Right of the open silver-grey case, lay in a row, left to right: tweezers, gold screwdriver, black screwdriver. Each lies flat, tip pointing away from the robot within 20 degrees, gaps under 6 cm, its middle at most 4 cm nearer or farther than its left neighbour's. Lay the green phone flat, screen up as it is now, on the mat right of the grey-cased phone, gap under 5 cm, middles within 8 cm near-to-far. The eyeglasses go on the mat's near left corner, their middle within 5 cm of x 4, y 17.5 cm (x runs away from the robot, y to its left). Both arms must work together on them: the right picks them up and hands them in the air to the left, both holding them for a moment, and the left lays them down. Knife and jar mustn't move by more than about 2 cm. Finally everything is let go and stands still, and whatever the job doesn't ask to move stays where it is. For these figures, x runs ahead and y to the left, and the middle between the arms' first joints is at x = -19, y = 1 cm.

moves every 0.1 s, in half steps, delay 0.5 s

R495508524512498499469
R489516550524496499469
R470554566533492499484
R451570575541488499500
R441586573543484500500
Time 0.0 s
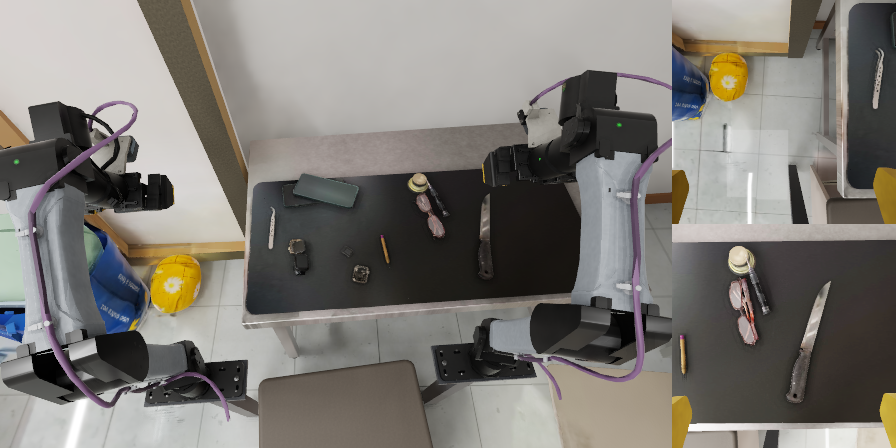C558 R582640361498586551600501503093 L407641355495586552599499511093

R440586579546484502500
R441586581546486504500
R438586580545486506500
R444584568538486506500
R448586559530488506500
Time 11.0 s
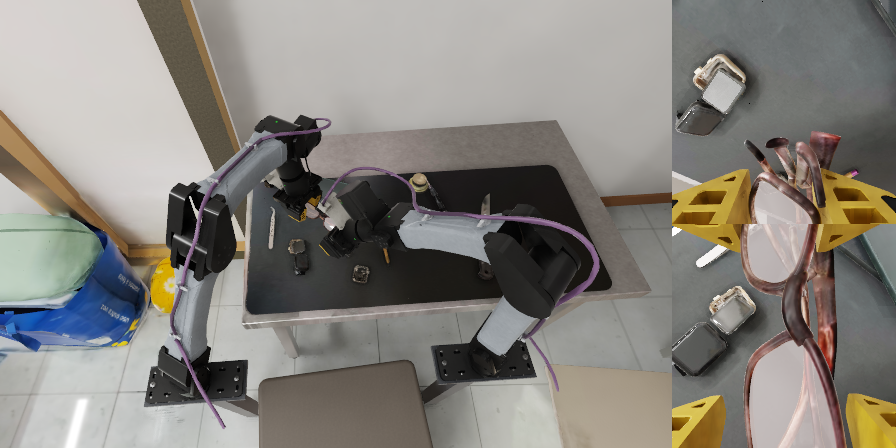C558 R496695360449576540563501578058 L480691376511599495560498580028

R650490458437568438500 L447530473510528500490
R636492485425582431500 L424510462517540494490
R612498507413588434500 L396496450521544493490
R607516502401588436500 L387494452525546492490
R599522504405578450468 L388520451521540495490
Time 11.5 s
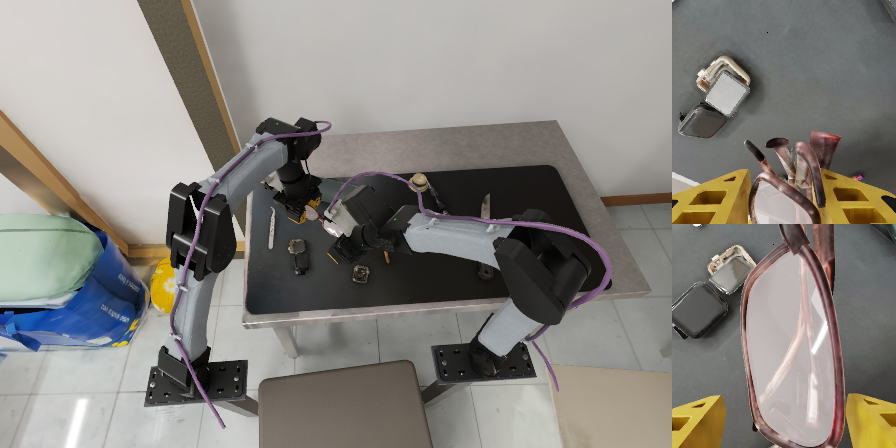C558 R503697354456583534565503576058 L479694374509599492560501580028

R585516505412570465468 L397542452520536496490
R562508500438548479483 L433562476516524496490
R538502495460530487500 L467570497514512497490
R522494479475516489500 L494556518514508497490
R511492475484508491500 L500546518510504498490
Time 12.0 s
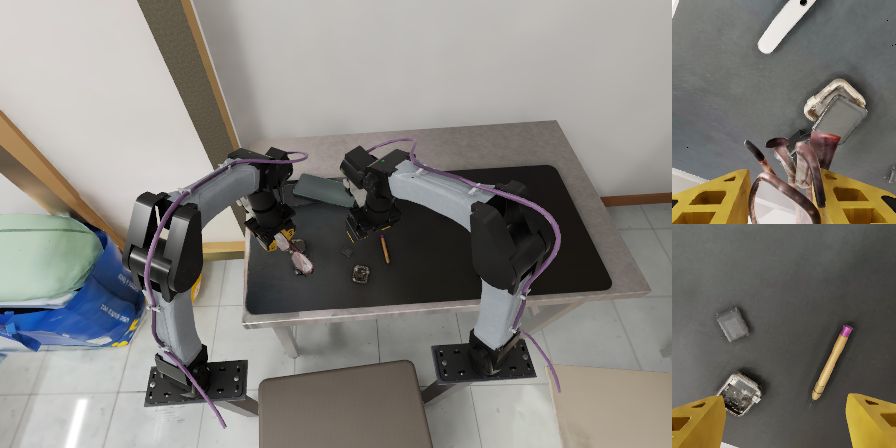C558 R518695363494600505593503537051 L461701359506599490575502567028

R511494475486506491500 L501536512504504499490
R513496475488506491500 L497532503498504502490
R513496475488506491500 L496524501
R511498475488506491500 L496516501
R511498475488504491500 L497514503
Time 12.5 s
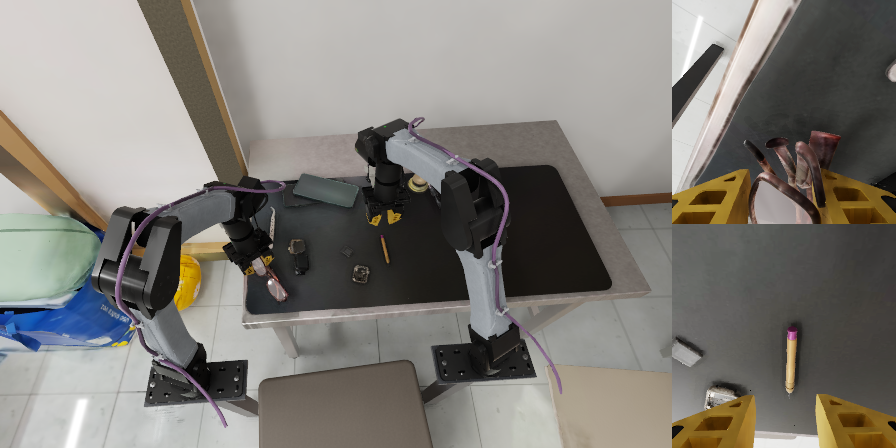C558 R525698371499598481599503513027 L450712351506599492580500560028

R511498477488504492500 L496512501
R508498482490502494500 L496512501
R506498488493500495500 L496512501
R503498493 L496512501
L498508500
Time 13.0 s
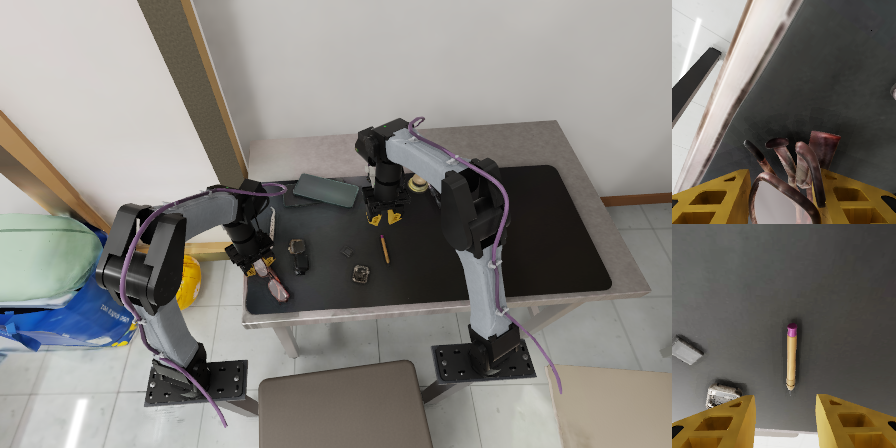C558 R525697370500598480599502511027 L450715351506599492580500560028

L498504500
L498504500
L498504500
L498504500
hold
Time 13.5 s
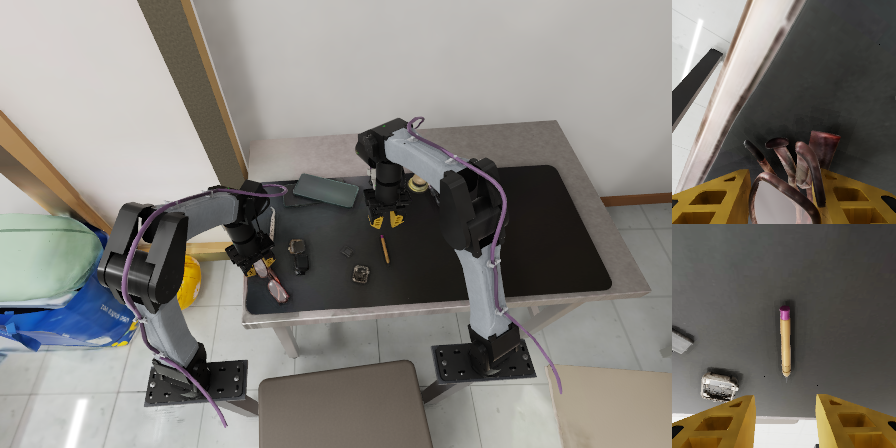C558 R526697368503597475599500510027 L450716351506599491581501559028

hold
hold
R497514505 L498502500500500500529
R494528508 L498502500500500500529
R492558510 L494478483492500502519
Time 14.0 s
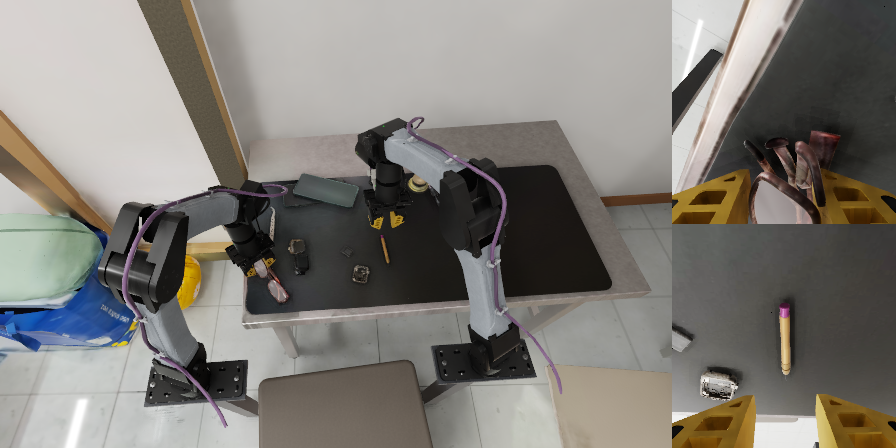C558 R526697368503597475599500510027 L450716351506599491581500558028

R491584512504500501500 L491450469486500503500
R495588507502500502500 L488398476489508505500
R498582502 L490350492495518503500
R498560502502500502500 L509352574517554502472
R498546502 L519380631529586502472
R498536502502500500500 L527436654530596504485
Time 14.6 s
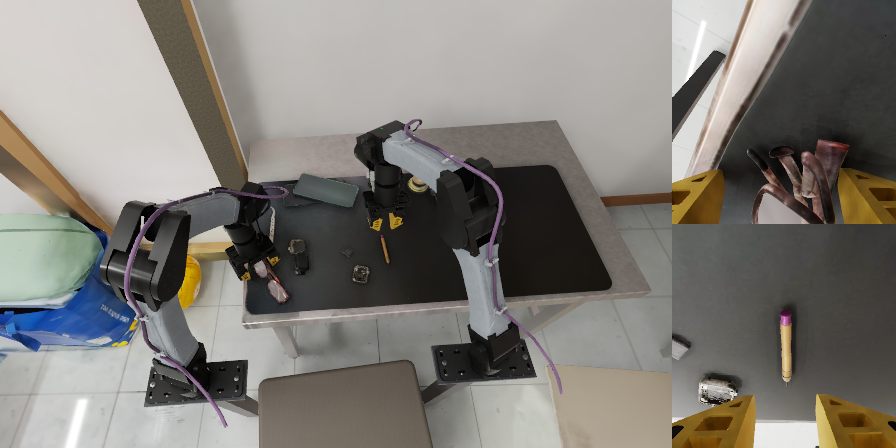C558 R526701368504596474599499510027 L449717350504599490582502557055

R500532500 L529484647522594507500
R502526498 L523498593512564506500
R503518497 L521488555507536503500
R503516497 L515474521504516499500
R503514497 L512472509503508497500
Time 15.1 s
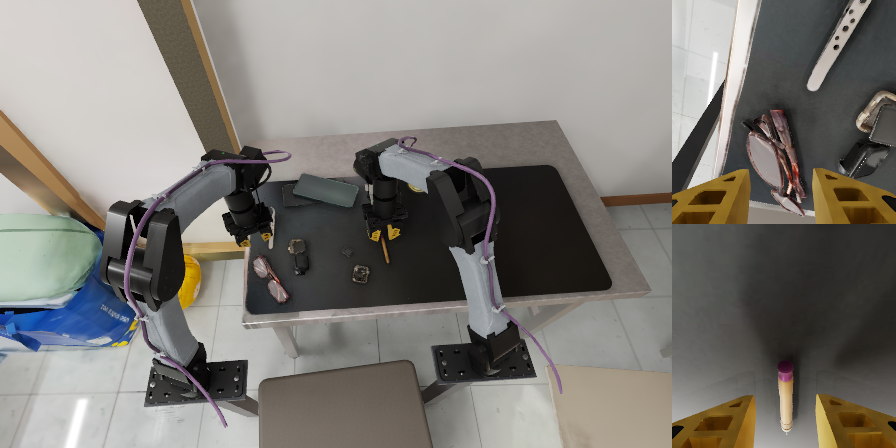C558 R526712367504596473599499511027 L451697366501600500594499535028

R503514497 L510478500
R503514497 L511482495
R502508500 L511482495
R500504502 L509482496
R500504502 L510482498
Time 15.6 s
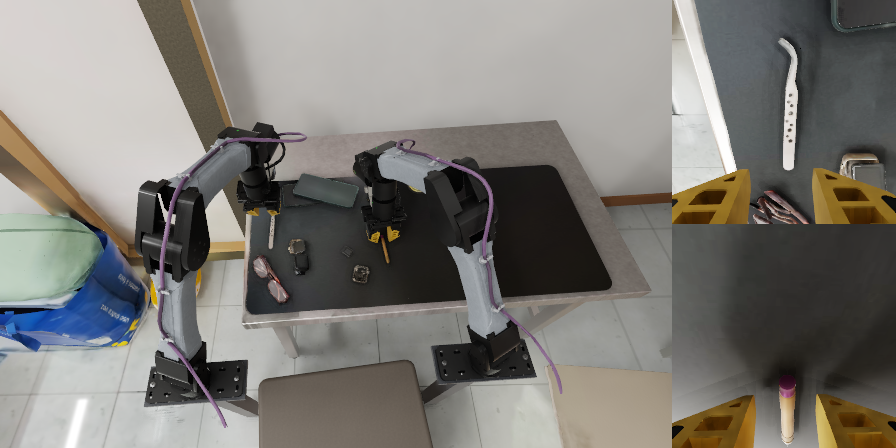C558 R526713367504596473599499511027 L454699383499600508600501505028

R498504502 L510484500
R498504502 L508488498
R498504502 L504492499
R500504502 L502494500
R500504502 L500494502
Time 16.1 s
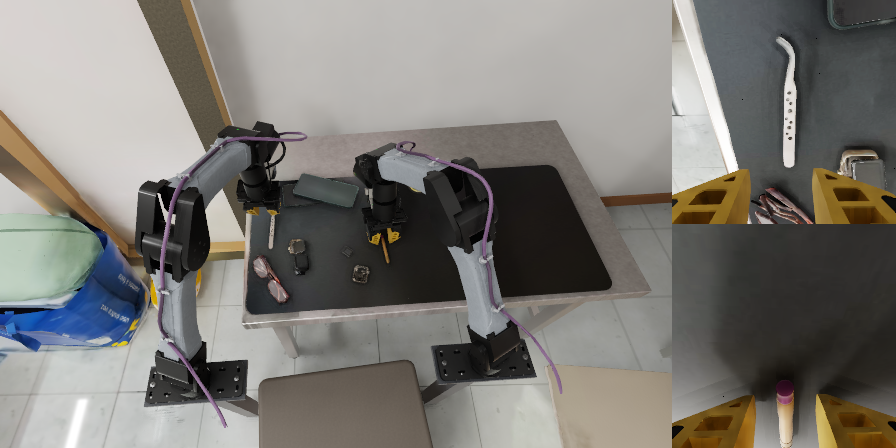C558 R527714366505596472599498511027 L454698383499600508600501503028

R498504502 L500496502
R498504502 L500496502
R498504502 L500496502
R498504502 L500496502
R498504502 L500496502
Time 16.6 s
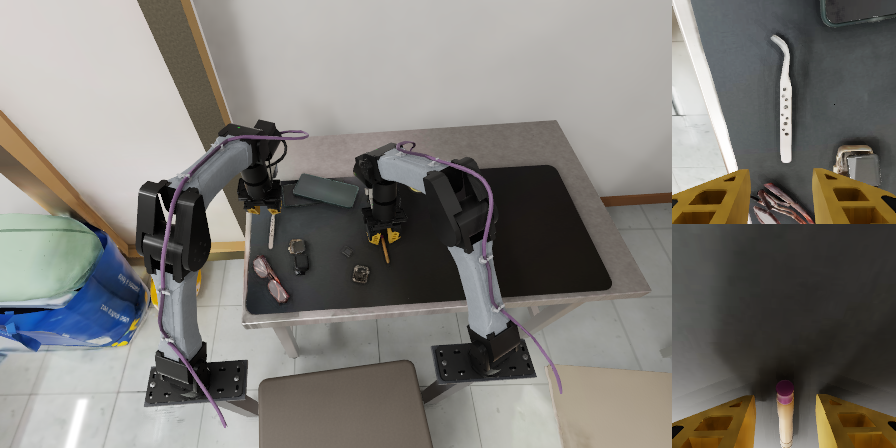C558 R527714366505596472599498511027 L455697383499600507600501503028

R498504502 L500496502
R498504502 L500496502
R498504502 L500496502
R500504502500500500474 L500496502
R500502500500500500474 L500496502
R500502502500500500491 L500496502
R500502502500500500492 L500496502
R506480492496494499492 L507508513506500499500
R513458485491490498492 L512520526510500498500
R516426480492454502492 L512554526511500495500
R519396475494422508492 L511586522508500498500
R516402472497384515492 L505604503500500500500
R517416467499360521492 L503600497496500501500
R523432456494348518492 L503590495494500501500
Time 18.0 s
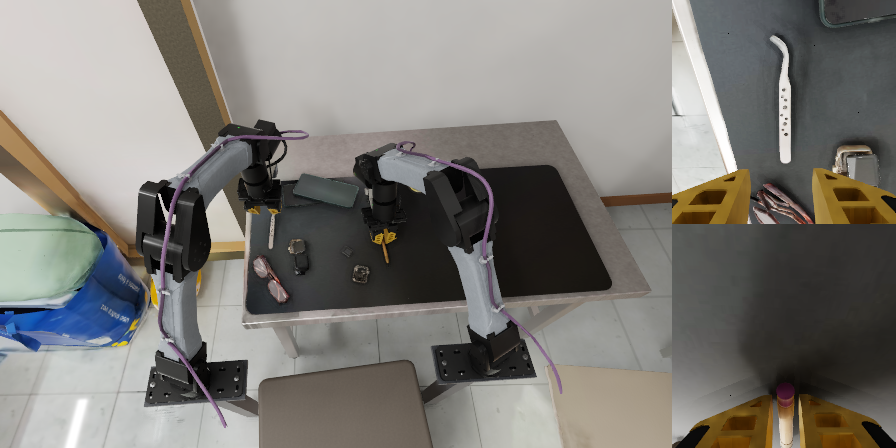C558 R526714366504596472599499511009 L455697383499600508600500503028

R531450446487346513492 L500584492491500504500
R533458447483346508492 L499574488491500504500
R530460452483346506492 L499566486489500505500
R526458459484346504492 L498558484489500505500
R523458464486348503492 L498554484489500505500
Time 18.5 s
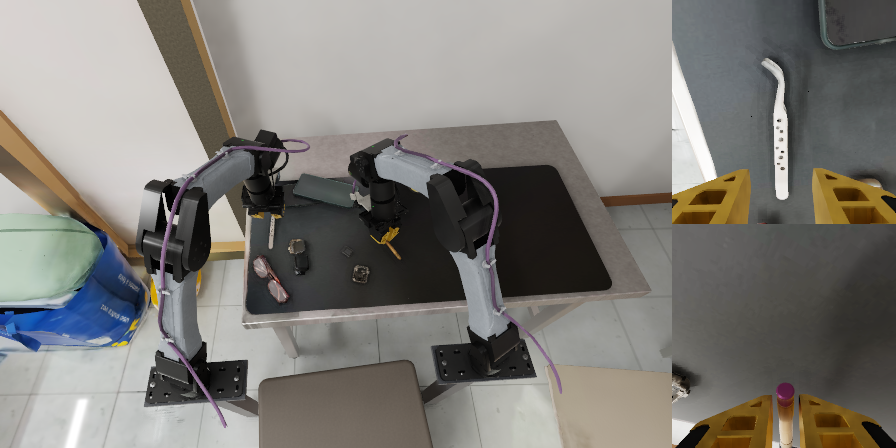C558 R529706360513596475575507566009 L455707385501599513600499503028

R521460466487348499492 L498550484489500505500
R520462469487350497492 L498550482489500505500
R516462472488350492492 L498550482489500505500
R512464473490350490492 L498550482489500505500
R506472472498356490492 L498544484491500504500
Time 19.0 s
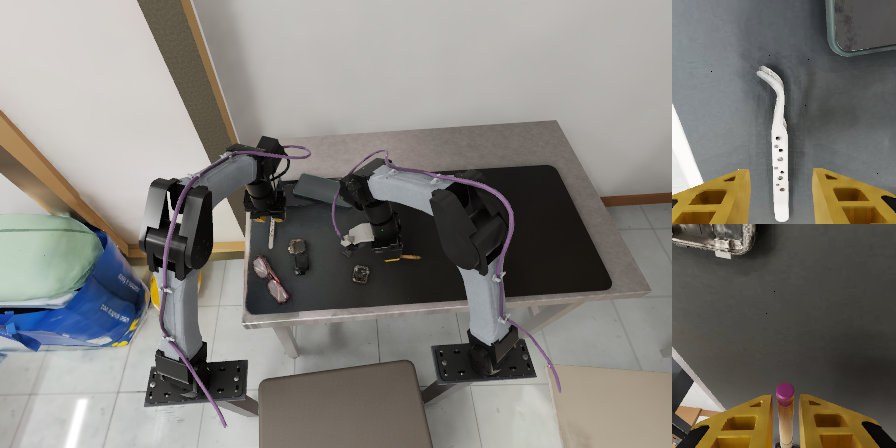C558 R536704349529594480503520598009 L456710385501599512600499503028

R500478473502362491492 L500526490495500503500
R496512484505400495492 L500508498
R493544497506436499492 L499498504
R499548506504468499492 L498496502
R502538508503484497492 L498496502
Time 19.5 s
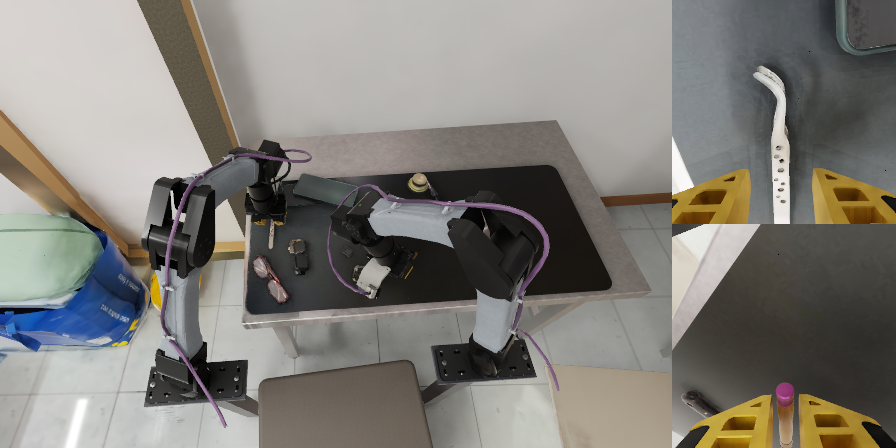C558 R540702341539592503426529561009 L455714384500600510600500503028

R500520508501490496492 L498496502
R505510505500492492492 L498496502
R507500505500492492492
R507494505501494494492
R507490505501494494492
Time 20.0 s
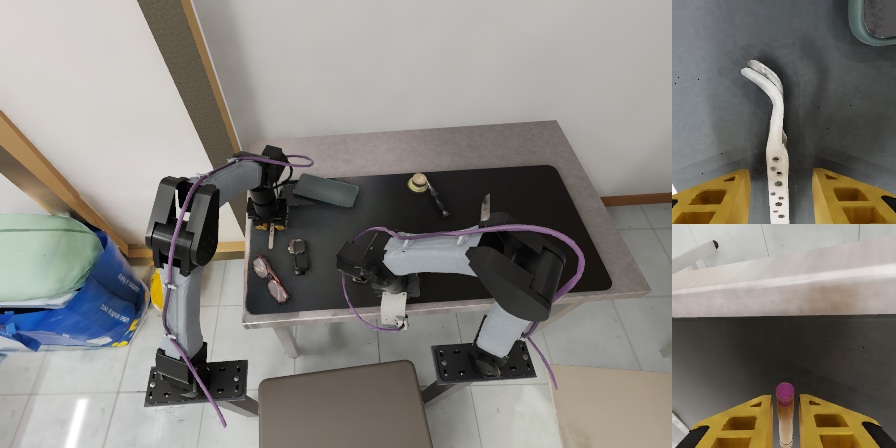C558 R542710336535591520407532519009 L456717383500600508600500503028

R507490503499494494492
R507490503499494494492
R507490503499494494492
R507490503499494494492
R507490503499496494492
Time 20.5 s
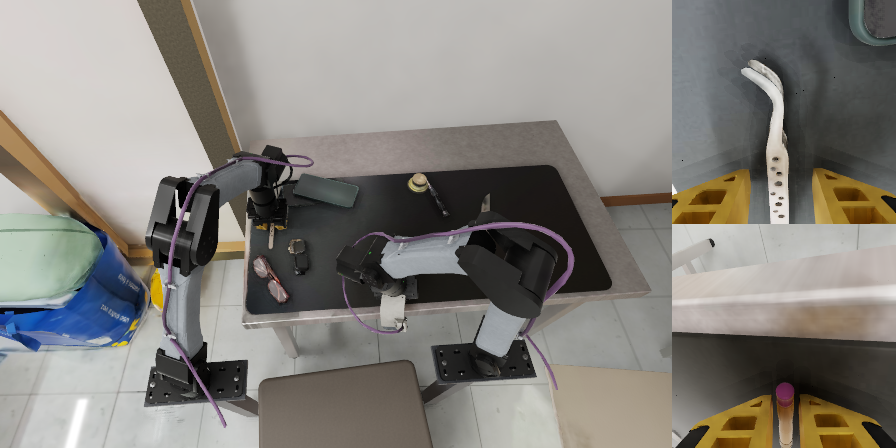C558 R542713336535591521407532519009 L456717383500600508600500503028

R506490501
R504492501
R500492502
R497494503
R495494503
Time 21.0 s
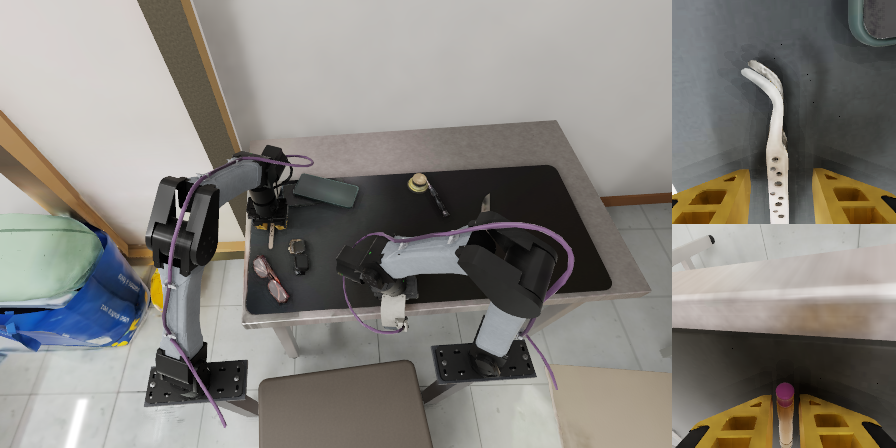C558 R542713337536591522407533516009 L456717383500600508600500503028

R496498501
hold
hold
hold
R500500500502500502514 L500500500500500500472
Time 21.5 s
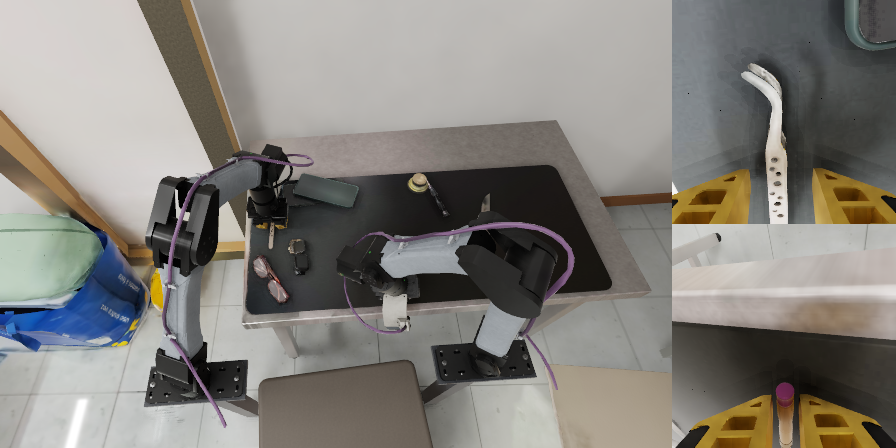C558 R543712336538590521408535515009 L456716384500600508600500503028

R500500500502500502513 L500500500500500500472
R500500500500502502511 L500500500500500500490
L500500500500500500492
L500500500500500500492
L500500500500500500492
R512478489497502495500
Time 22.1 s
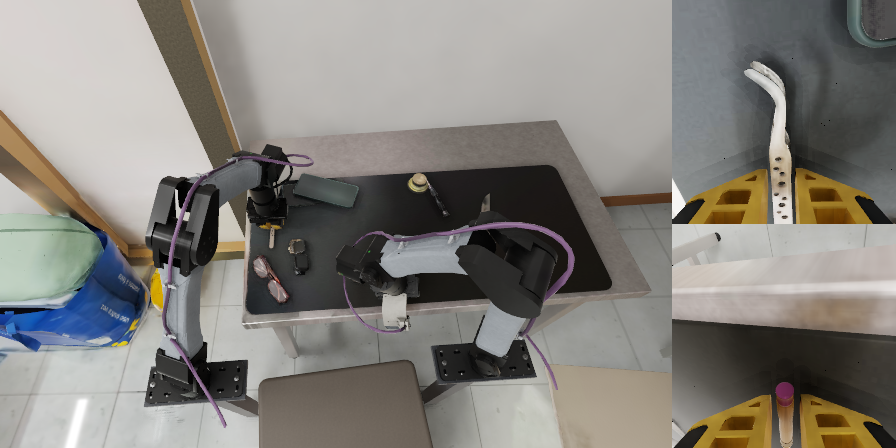C558 R542712337538590521408535515016 L456716383499600508600500503009

R526454480491502488500
R526406478490512490500 L495480489494498501492
R516368480491520496500 L493462479490496502492
R512380516491566512511 L520430471492490502492
R523412546484608522511 L549408464498486500492
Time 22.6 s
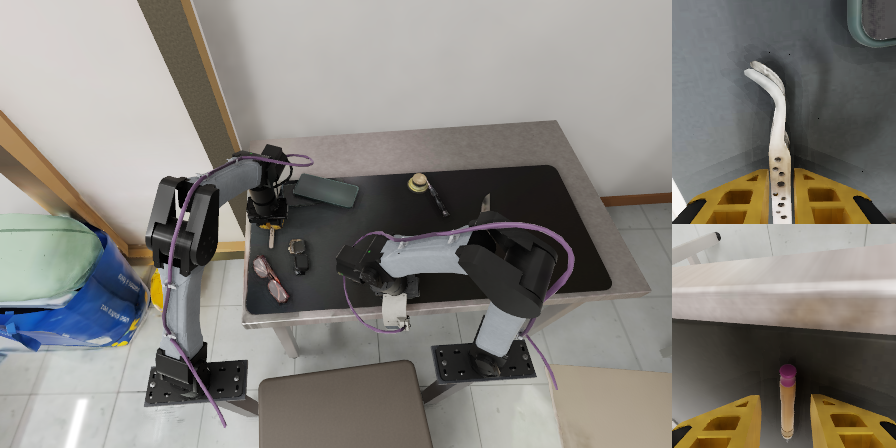C558 R543712337538590522408535515021 L456716383499600508600500503009

R540462575481638527506 L599420449504484499492
R539496581480644529500 L635436436507484496492
R533516581485644532500 L649456423506486499492
R524514589491644535500 L646468420504484499492
R523512599500646537500 L638472421502482500492
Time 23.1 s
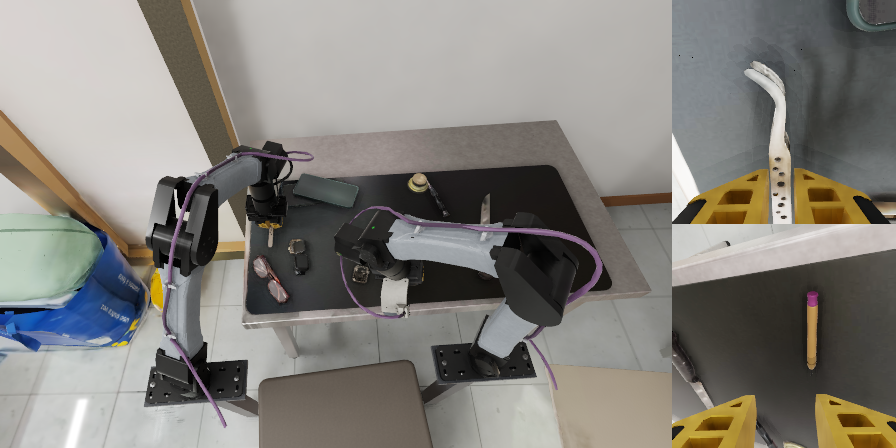C558 R543693339537592515410531531029 L456712382498600504600502505009

R522510608506648537500 L632482421498480502492
R526512615514650536500 L627496418495482505492
R525512630522652534500 L624510412490482509492
R528512641531652528500 L633516417493486506492
R532512649536652525500 L644516428498490500492
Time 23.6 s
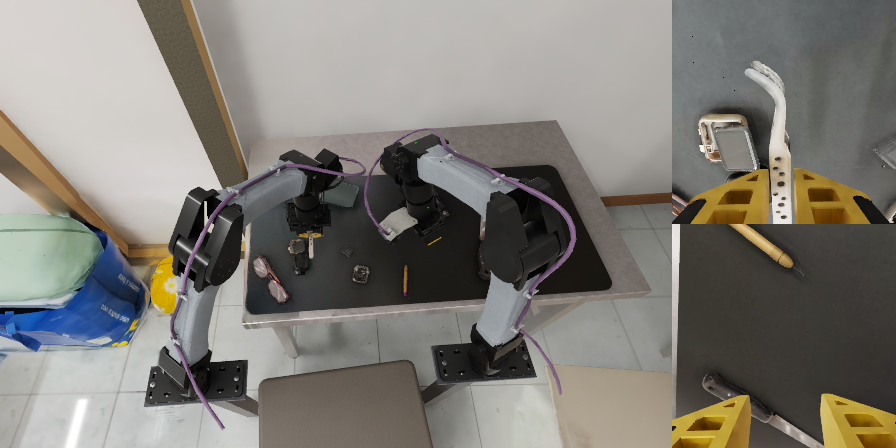C558 R554690361514598486476517596032 L489703367499600508600500507009

R534512640537638518500 L612546452501494496492
R533512634536626512500 L572578473501496496492
R519512602527586510500 L518586488
R509512576520550506500 L497580507497494503492
R503510549513524503500 L491562506497496503492
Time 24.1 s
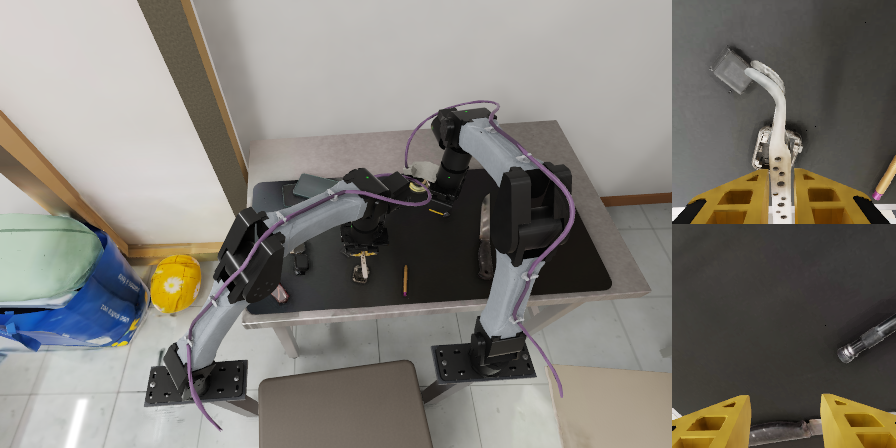C558 R563691380493600499563505578032 L521701352501600509600498509009

R501508541511510504500 L494544508498496502492
R500508537511506504500 L491534506
R498510535511504502500 L492528508
R498510535509504502500 L492526508
R499508531509502502500 L494524508
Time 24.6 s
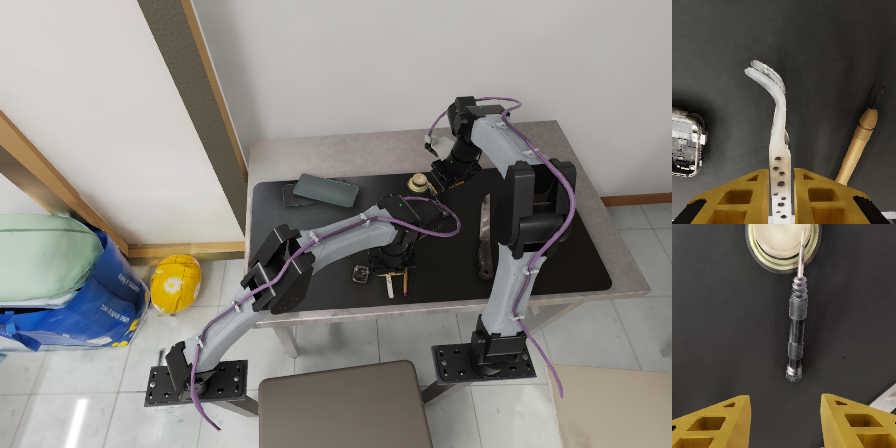C558 R566692392494599513592501539032 L529711346501600508600498508009

R499504523507502503500 L494524508
R501500512 L494524508
R499498506 L494520508
L495514505
L497508503
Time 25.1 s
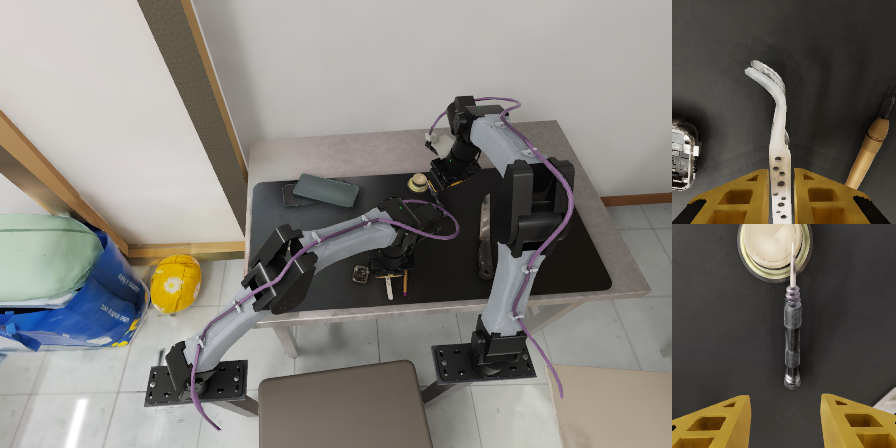C558 R566693395494599515593500536032 L529713346501600508600499508009

hold
hold
hold
hold
hold
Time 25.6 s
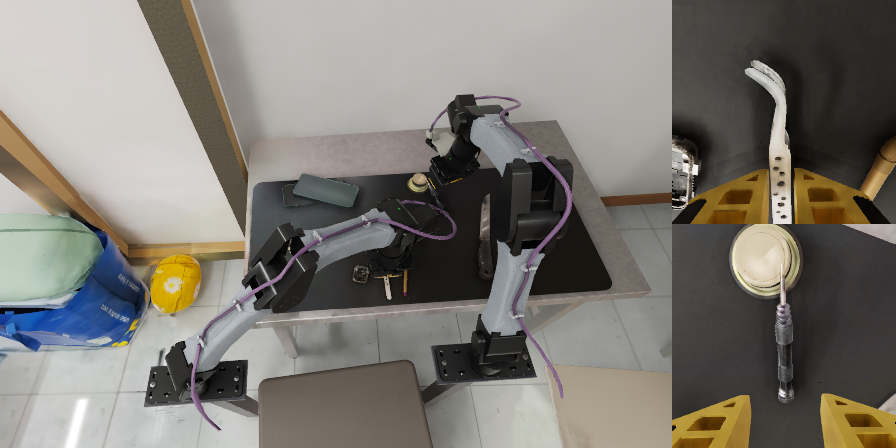C558 R567693397494598518594500535032 L528716347500600507599499510009

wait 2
R500512508504498501500 L502498500500502500516
R500522518508498500500 L500498500500502500516
R501554520508498500500 L493480495498502502513
R501586512 L486462491
R501600496 L489416496502504498500
R502594489496498501500 L495368503508506490500
R502566491 L463338517519512483540
R501546496500498500500 L430324528528518477540
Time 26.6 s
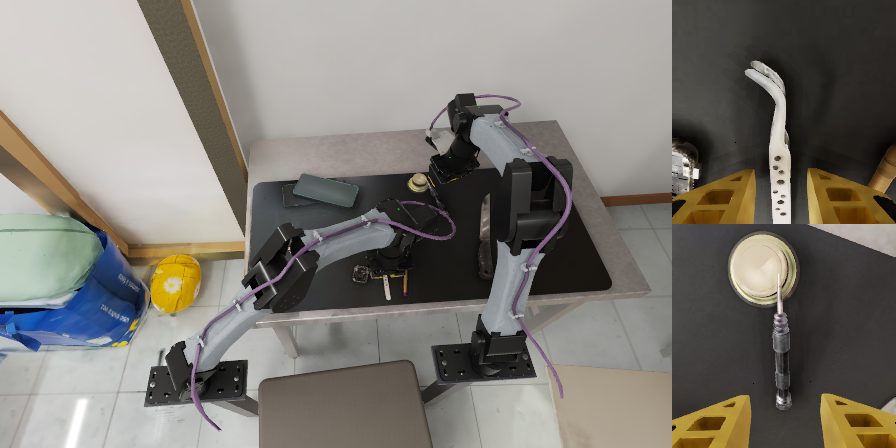C558 R566694399493598521594499535032 L528716347500600507599500510023

R501534494 L373350527529522485540
R502530489 L352390536532524489530
R500528484496498499500 L339430530530526495520
R500524484494498499500 L340448526529528500506
R501518485 L343446523529530500500
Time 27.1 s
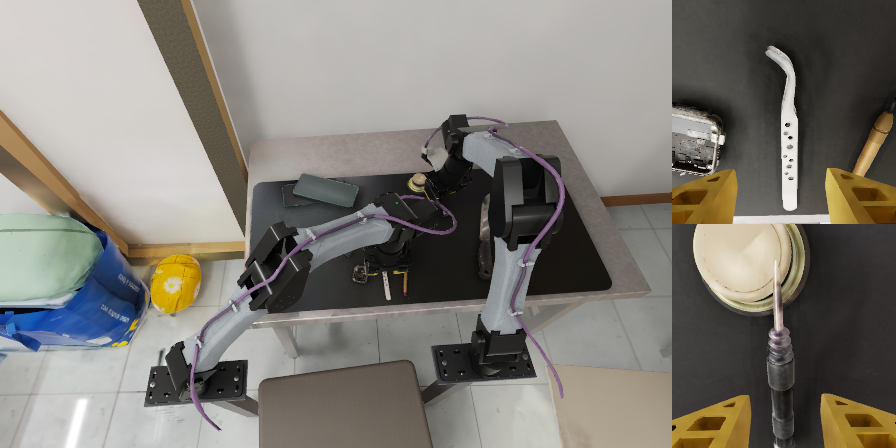C558 R567708398494598519594499535032 L525707346500600508600499509052

R501516485 L346440525530532497500
R501514487 L345438523530536497500
R501512487 L345442521530538497500
R501512487 L344448519528538498500
R501510487 L346452517528538498500
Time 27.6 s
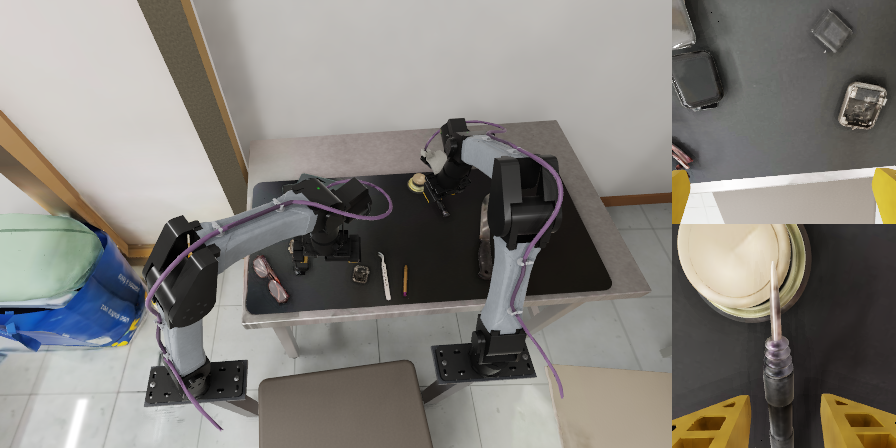C558 R567711399494598519594499535032 L490693347502599516600498500092

R501508494 L358454516526532498500
L368456514526528498500
L412464512522520497500
L446472508518512496500
L487478507514512497500
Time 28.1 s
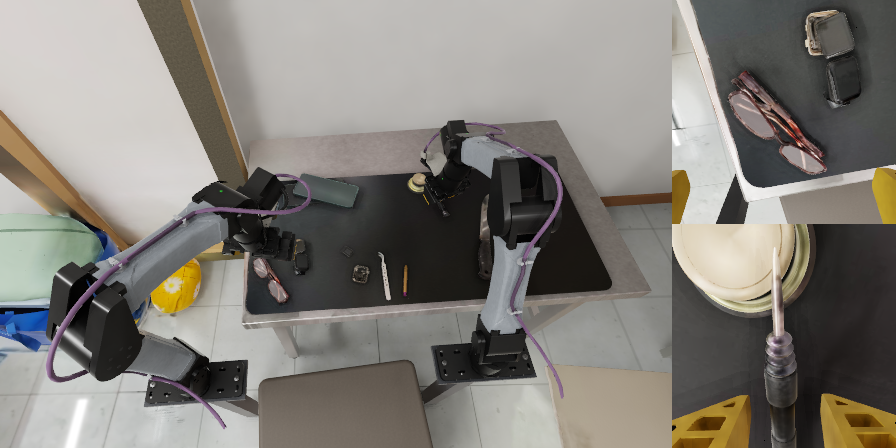C558 R567712398494598518594500535032 L455685349504596527600499490092

L504480507513512495500
L506480509514510497500
L506480509514508497500
L506478509514506497500
L506478509514506497500
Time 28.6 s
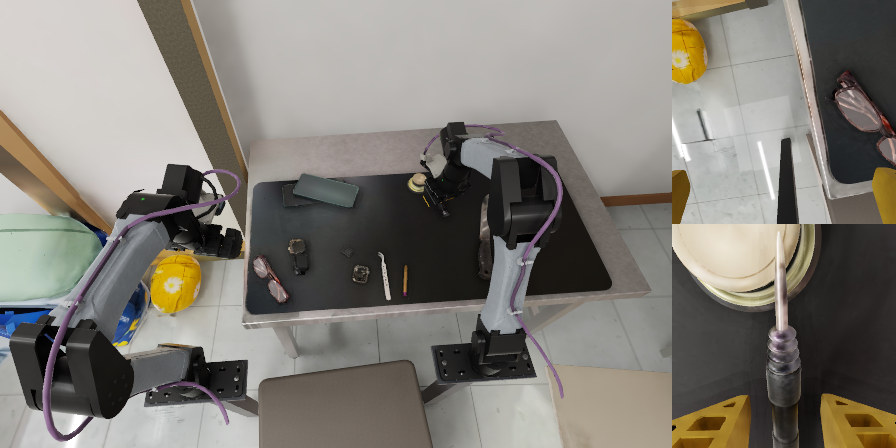C558 R567713397494598517593500536032 L431681351504594534599500489092

L506480509512506497500
L504486507508504498500
L503494503
L501496504
L500498502
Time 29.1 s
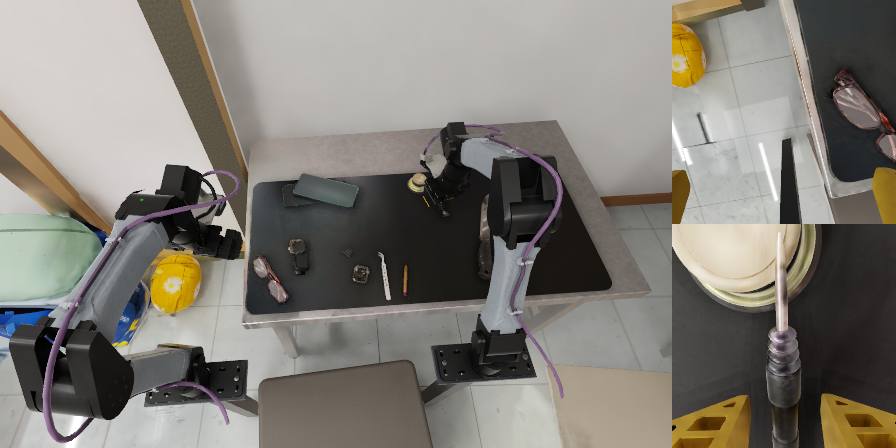C558 R567713397494598517593500536032 L431681351505593535599500486092

hold
R500498500500500500468
R500498500500500500468
R500498500500500500488
R500498500500500500488
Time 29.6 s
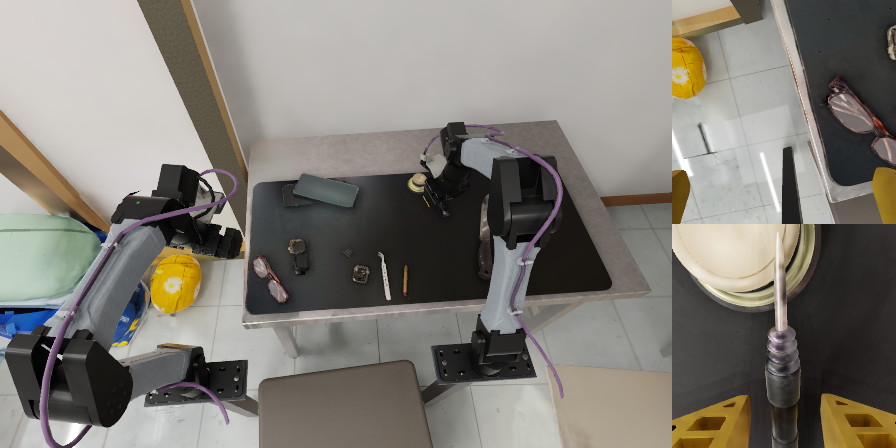C558 R567713397494598517593500536032 L432679352507592539599499484092

R500498500500500500488
R502484489496502499490
R503468479492504500490
R496434464491512498490
R490400449493520497490
R474402414497530497490
R462412386503536495490
R451444349495538495490
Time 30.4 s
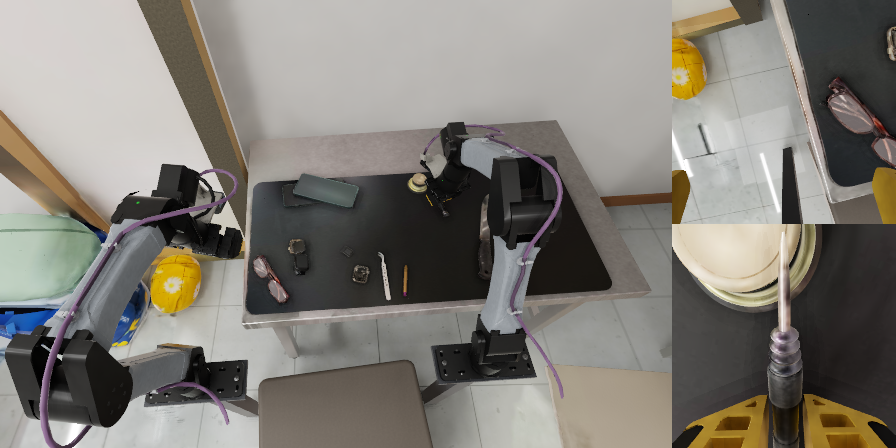C558 R567713397493598517593500536013 L432679352507592539599499484092

R452472334487540495490
R457484339486544493490
R461484339486544493490
R459490354493540495490
R459502366498534498490
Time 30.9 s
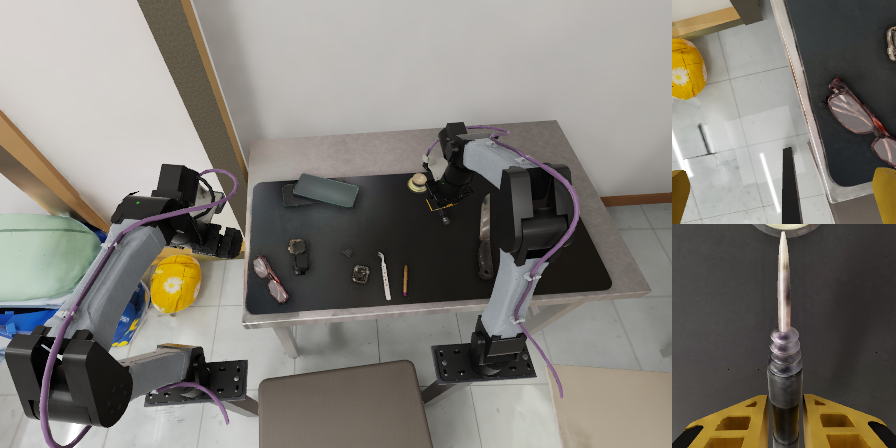C558 R561703379495599512597502524013 L432679352507592539599499484092

R474532412502522498490
R486554458506512499490
R496552493508508498490
R501542504508506498490
R503526503503506497490
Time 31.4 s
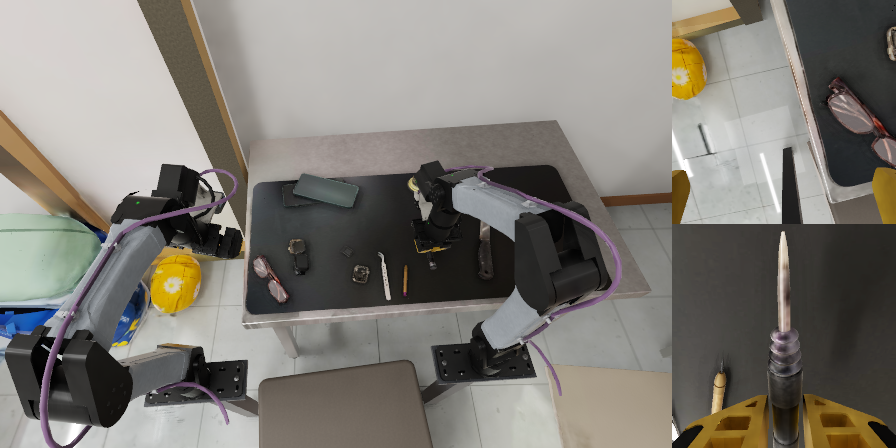C558 R551704351497600503600502508013 L432679352507592539599499484092

R506518499501504496490
R506508499
R505504497
R505500497
R505498497
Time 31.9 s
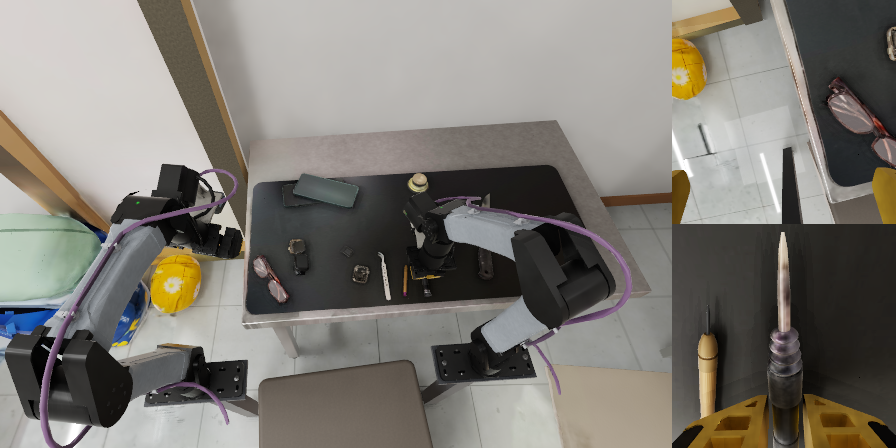C558 R549713341499600500600501504013 L432679352507592539599499484092

R507498496
R507498496
R507498496
R507498496
R503498497
